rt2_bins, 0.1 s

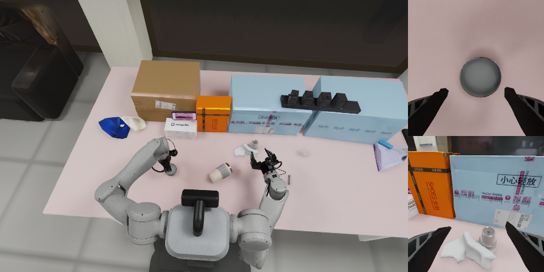R 467 -306 186, 93 25 -25, 27 -96 2, 82. L 397 225 84, 4 -3 -100, -93 -38 -2, 82. Camera -128 -28 1358, 50 3 -87, 6 -100 0

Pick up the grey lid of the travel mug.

0 128 128 128 128 128 128 0 127 127 127 130 130 126 0
